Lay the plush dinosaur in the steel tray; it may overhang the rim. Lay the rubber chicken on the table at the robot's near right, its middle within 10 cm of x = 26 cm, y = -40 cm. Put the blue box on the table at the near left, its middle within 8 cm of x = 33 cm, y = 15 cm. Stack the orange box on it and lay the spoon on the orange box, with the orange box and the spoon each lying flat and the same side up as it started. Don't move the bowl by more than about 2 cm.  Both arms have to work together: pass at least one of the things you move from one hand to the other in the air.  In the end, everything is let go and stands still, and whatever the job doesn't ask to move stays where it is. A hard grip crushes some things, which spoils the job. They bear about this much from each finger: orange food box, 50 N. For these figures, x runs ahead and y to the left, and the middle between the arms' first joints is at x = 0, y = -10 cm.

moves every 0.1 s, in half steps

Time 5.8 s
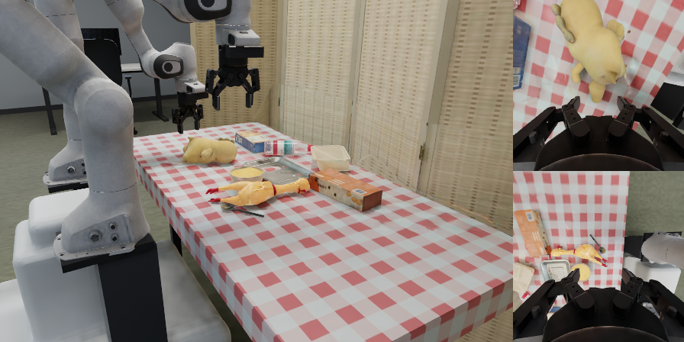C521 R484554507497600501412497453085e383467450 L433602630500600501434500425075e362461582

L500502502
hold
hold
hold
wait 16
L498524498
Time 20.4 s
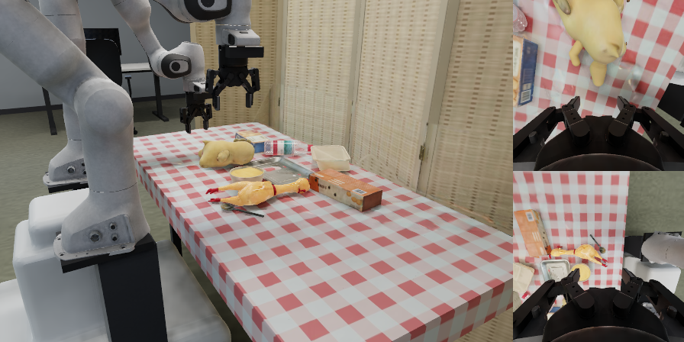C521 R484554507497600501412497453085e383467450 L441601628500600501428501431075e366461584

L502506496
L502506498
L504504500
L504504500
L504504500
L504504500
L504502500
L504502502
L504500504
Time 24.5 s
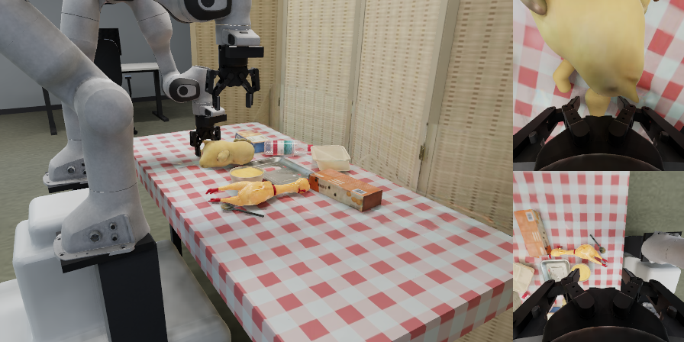C521 R484554507497600501412497453085e383467450 L451622619500600499432499427075e386469593

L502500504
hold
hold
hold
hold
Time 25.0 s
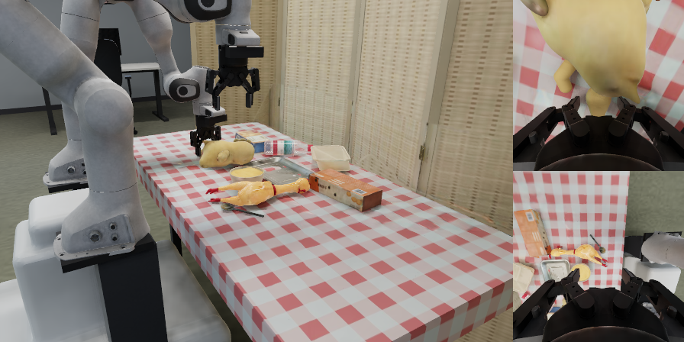C521 R484554507497600501412497453085e383467450 L451622619500600501432500427075e386469593

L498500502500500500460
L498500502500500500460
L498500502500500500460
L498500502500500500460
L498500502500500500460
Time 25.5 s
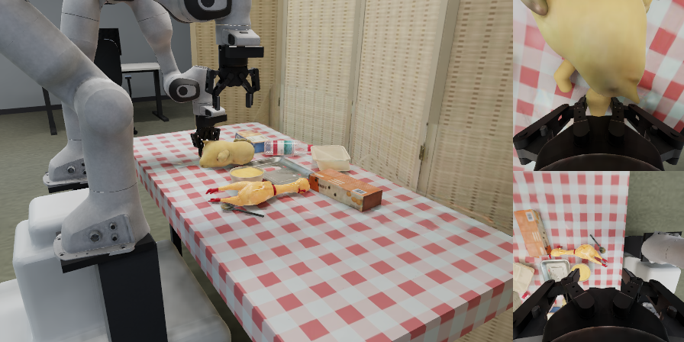C521 R484554507497600501412497453085e383467450 L451622619500600501432500427041e386469593

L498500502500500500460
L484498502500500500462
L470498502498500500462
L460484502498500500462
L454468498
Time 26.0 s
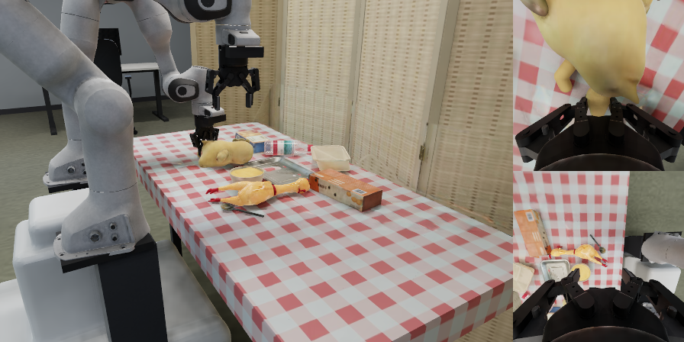C521 R484554507497600501412497453085e383467450 L449622621500600501433500426038e385469593

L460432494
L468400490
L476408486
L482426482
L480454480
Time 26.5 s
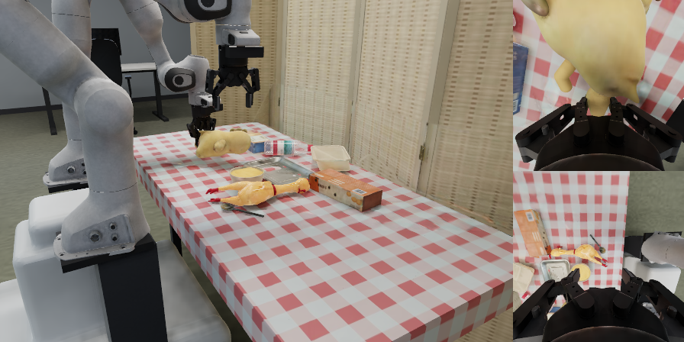C521 R484554507497600501412497453085e383467450 L447612622501600502433502426038e377465589

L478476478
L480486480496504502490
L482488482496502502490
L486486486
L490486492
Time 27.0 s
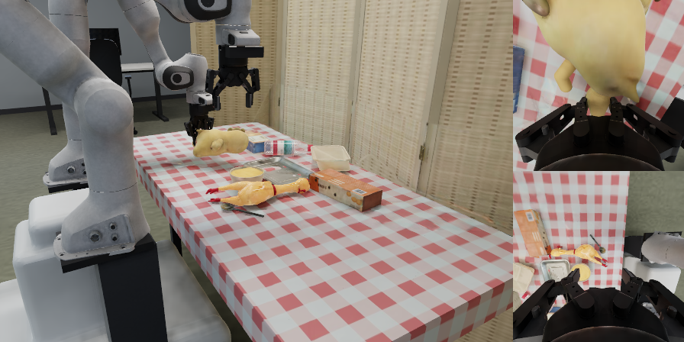C521 R484554507497600501412497453085e383467450 L445610620500600501432500426038e374464587

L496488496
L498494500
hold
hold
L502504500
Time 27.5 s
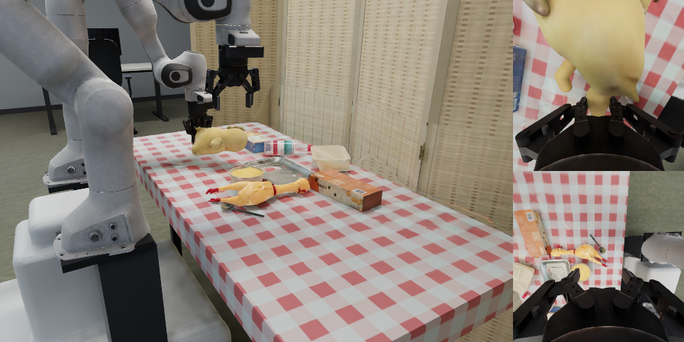C521 R484554507497600501412497453085e383467450 L444609619500600501432501426038e372463586

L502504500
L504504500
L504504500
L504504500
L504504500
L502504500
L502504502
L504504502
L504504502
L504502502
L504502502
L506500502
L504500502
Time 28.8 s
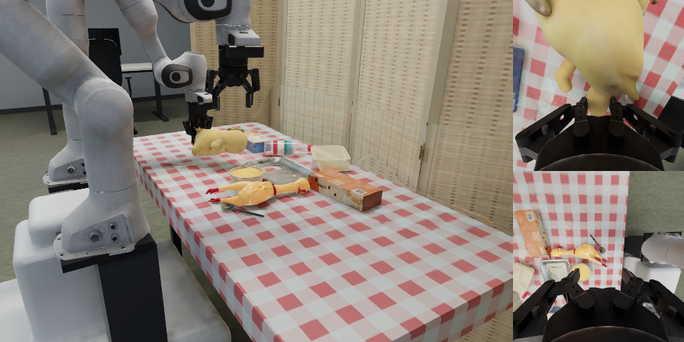C521 R484554507497600501412497453085e383467450 L444609619500600500432500426038e372463586

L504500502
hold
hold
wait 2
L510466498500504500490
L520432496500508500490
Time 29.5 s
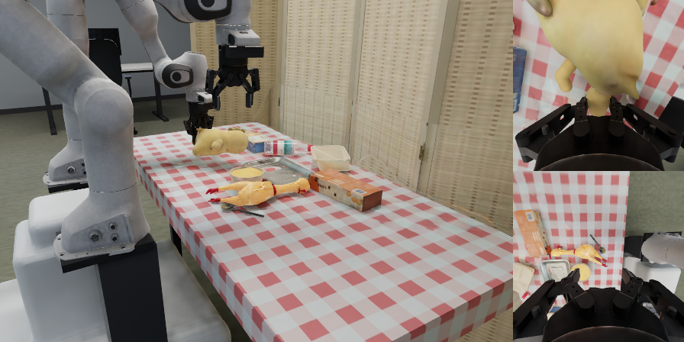C521 R484554507497600501412497453085e383467450 L446609620500600501432500427038e373463586

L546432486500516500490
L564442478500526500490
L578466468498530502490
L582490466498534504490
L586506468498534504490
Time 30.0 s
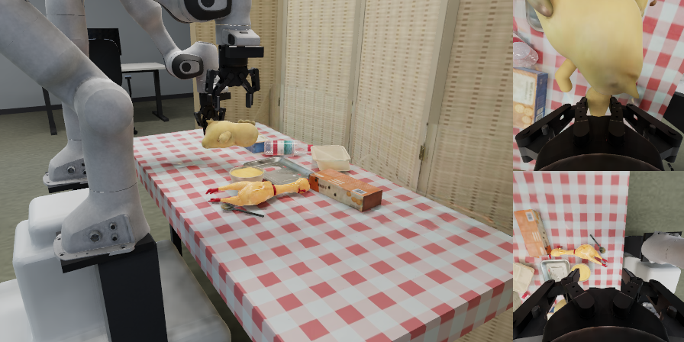C521 R484554507497600501412497453085e383467450 L459600616502600501422503437038e374463585

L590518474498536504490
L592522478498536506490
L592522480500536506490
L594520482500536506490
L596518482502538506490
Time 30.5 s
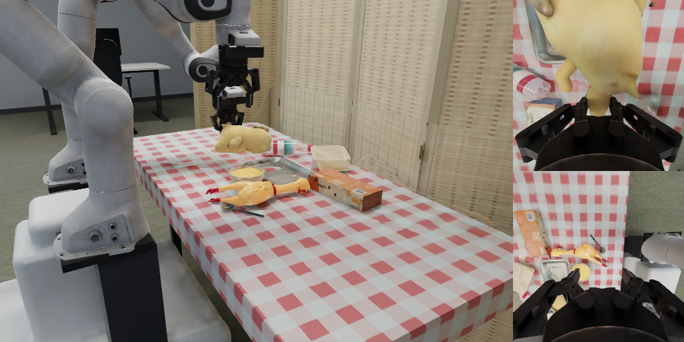C521 R484554507497600501412497453085e383467450 L476603611503600500411502454038e385468589

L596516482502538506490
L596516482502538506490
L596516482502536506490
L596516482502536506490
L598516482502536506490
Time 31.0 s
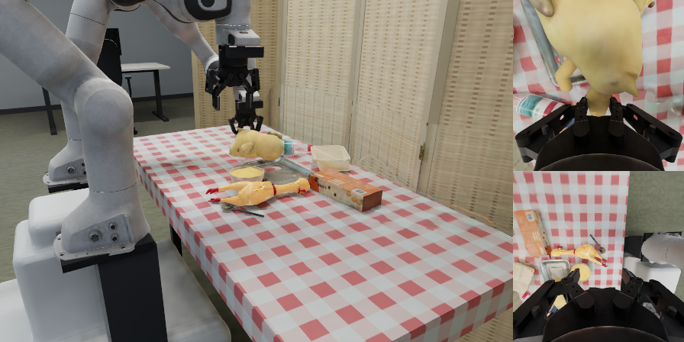C521 R484554507497600501412497453085e383467450 L493606607502600499404502473038e397475592

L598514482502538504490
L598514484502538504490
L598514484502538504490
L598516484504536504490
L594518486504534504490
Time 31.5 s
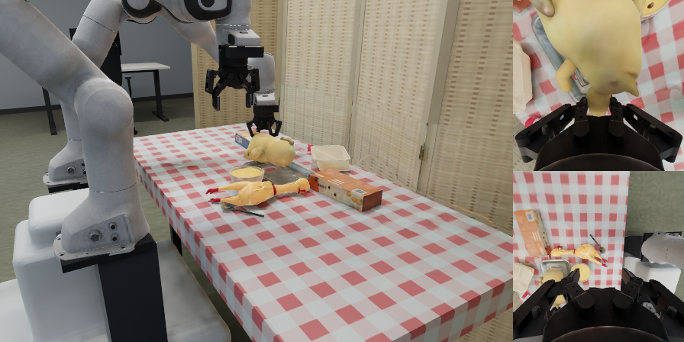C521 R484554507497600501412497453085e383467450 L510609602502600499400502493038e407485594

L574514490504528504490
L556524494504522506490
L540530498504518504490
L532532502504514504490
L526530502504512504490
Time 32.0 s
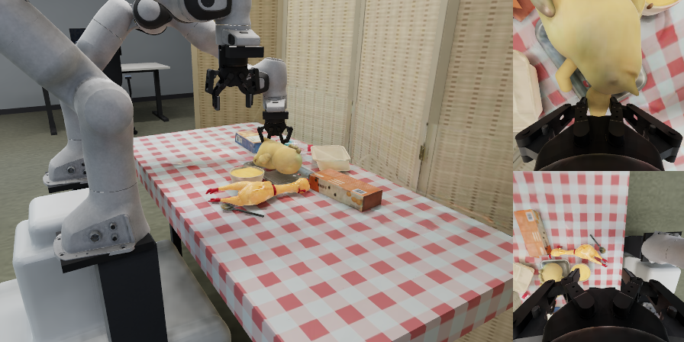C521 R484554507497600501412497453085e383467450 L518615600502600498400502503038e415493595

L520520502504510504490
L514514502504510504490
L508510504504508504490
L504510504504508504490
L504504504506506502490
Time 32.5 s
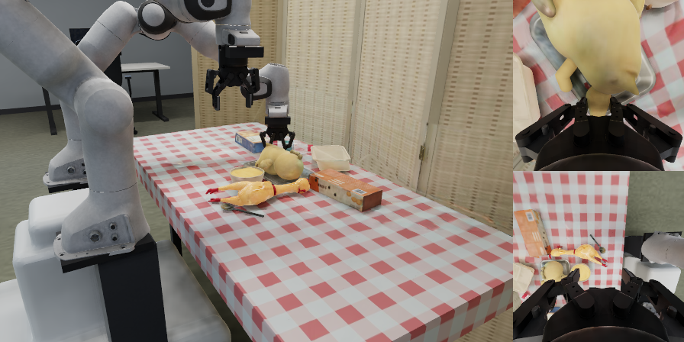C521 R484554507497600501412497453085e383467450 L520619600501600498400501504038e417497595

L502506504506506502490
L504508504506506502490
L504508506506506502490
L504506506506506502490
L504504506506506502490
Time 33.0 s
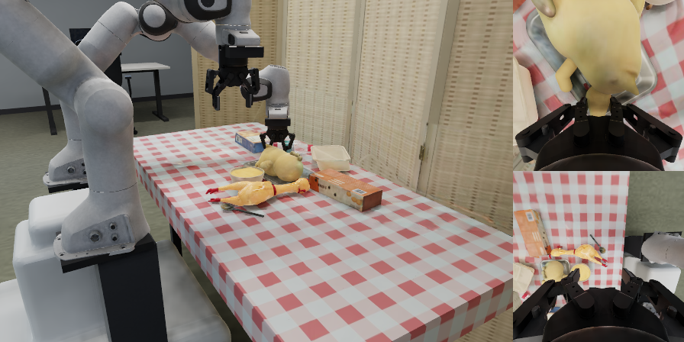C521 R484554507497600501412497453085e383467450 L520620600501600498400501505038e418498595

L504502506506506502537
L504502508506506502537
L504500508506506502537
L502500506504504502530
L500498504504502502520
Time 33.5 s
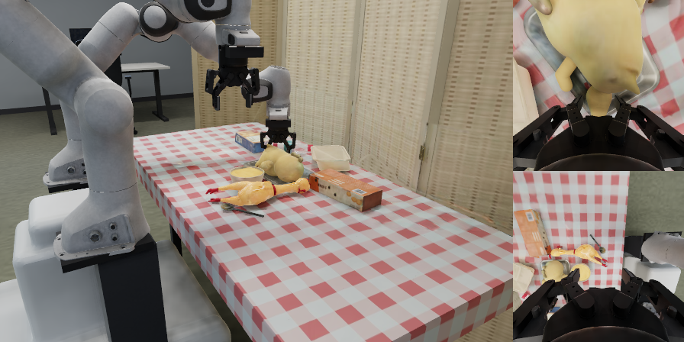C521 R484554507497600501412497453085e383467450 L521621601501600500400501507068e418498595

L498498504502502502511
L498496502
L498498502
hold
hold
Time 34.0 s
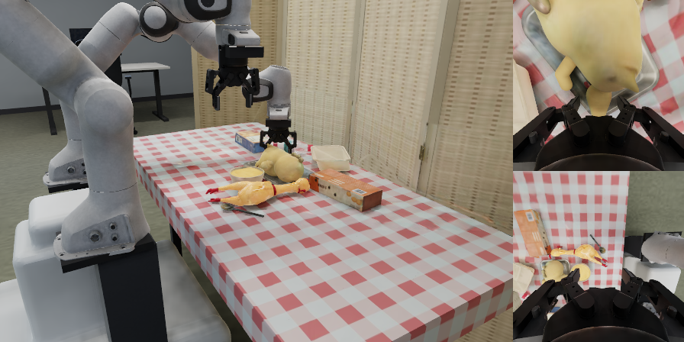C521 R484554507497600501412497453085e383467450 L521620601500600500400500507075e418498595

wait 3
L494464506500496498500
L492430514500494496500
L480422538502484492500
L466422558502476490500
L450442574502468488510
L440462578500462486510
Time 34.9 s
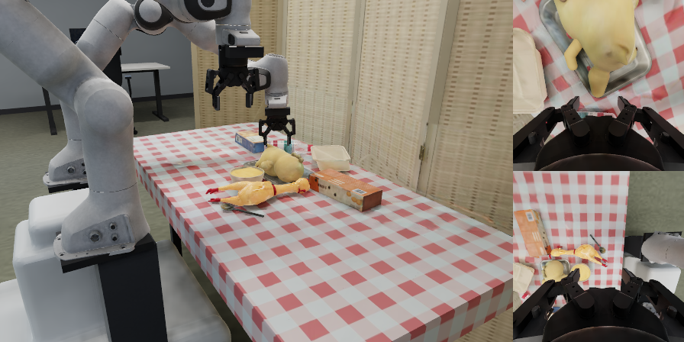C521 R484554507497600501412497453085e383467450 L520610611504600504400504499081e414493596

L440478576500460482508
L440484572498460480500
L442484568498460478500
L442480566498460478500
L454480542498470482500
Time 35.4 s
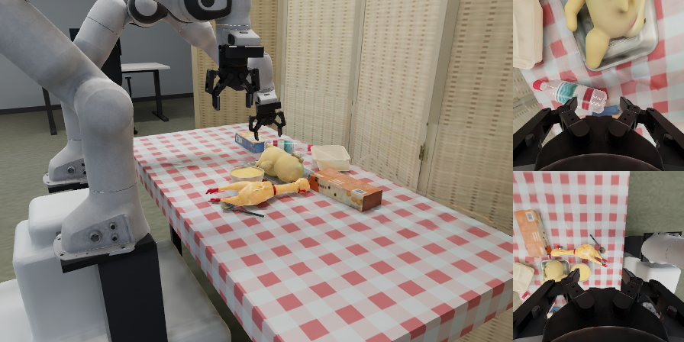C521 R484554507497600501412497453085e383467450 L512609627512599507403513479085e408487599

L458478536496472484500
L462478530496474484500
L466480532496474484500
L470484524496478486500
L470484520496480486500
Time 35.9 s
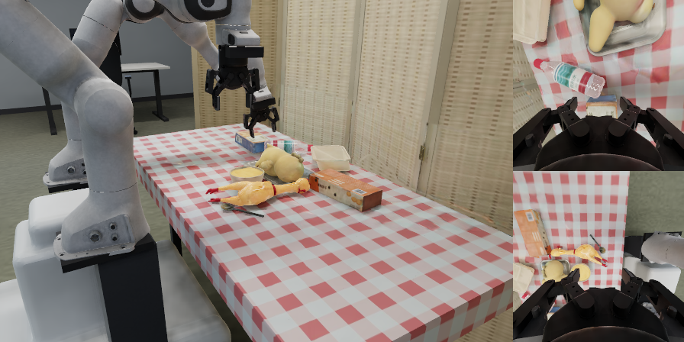C521 R484554507497600501412497453085e383467450 L508607635516598508407518469085e404484600

L474486516496482488500
L476486514496482488500
L478486512498482488500
L478486512498484488500
L478486510498484490500
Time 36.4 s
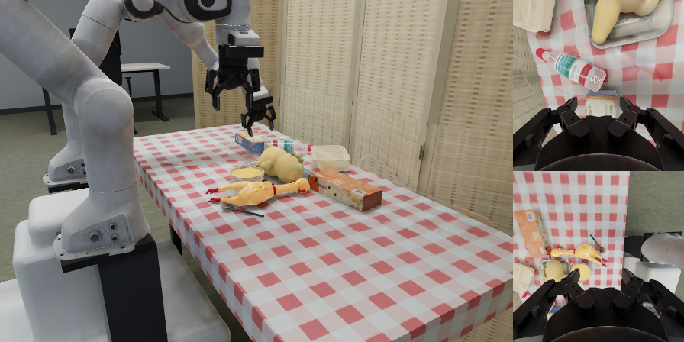C521 R484554507497600501412497453085e383467450 L506607639519598509409521464085e403483601

L478486510496484490500
L480486508496486490500
L482486502496488490500
L484488498498490492500
L486488494498492492500
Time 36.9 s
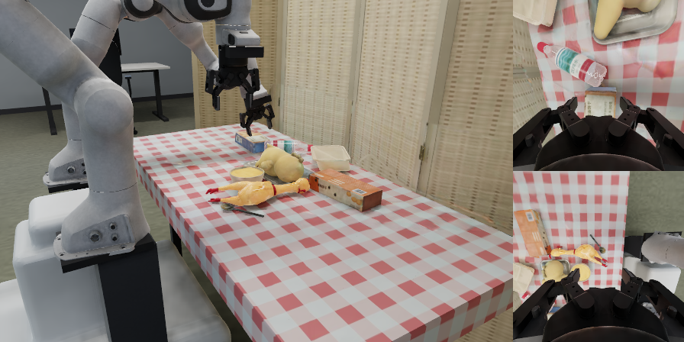C521 R484554507497600501412497453085e383467450 L505607641520597510411522461085e402483601

L488488492498492492500
L488488492498492492500
L486490492498492494500
L488492494498496498500
L492496496
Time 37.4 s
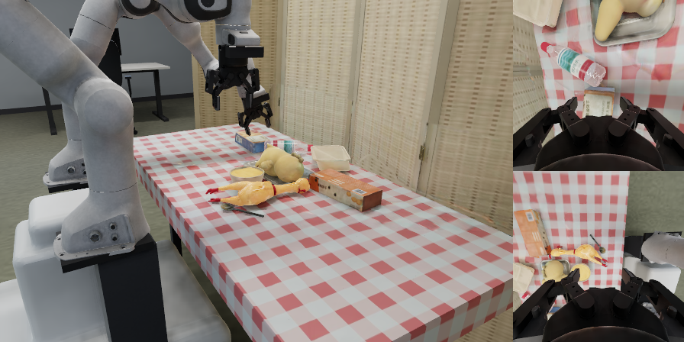C521 R484554507497600501412497453085e383467450 L504605640523597510413525458085e400481601

hold
hold
L504504500
L506504500
L506504500
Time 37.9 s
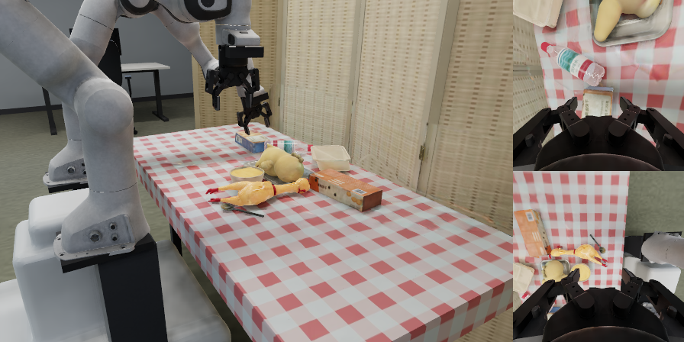C521 R484554507497600501412497453085e383467450 L503605640523597510413525458085e400480600

L504504502
L504504502
L504504502
L504504502
L504504502
L504504502
L504504502
L506502502
L506502502
L504500502
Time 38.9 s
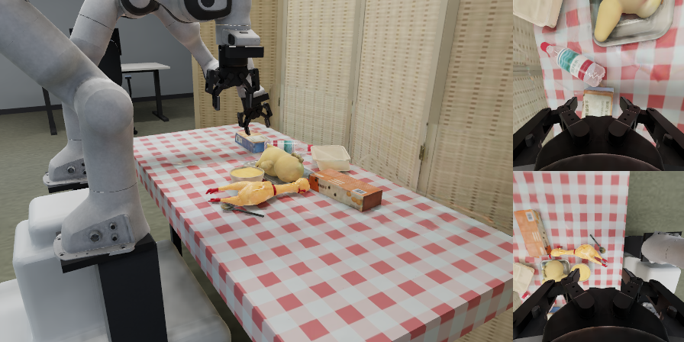C521 R484554507497600501412497453085e383467450 L504605640523597509413525458085e400481601

hold
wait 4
L498518500
L498536502
L498552504
L502562506500502498500
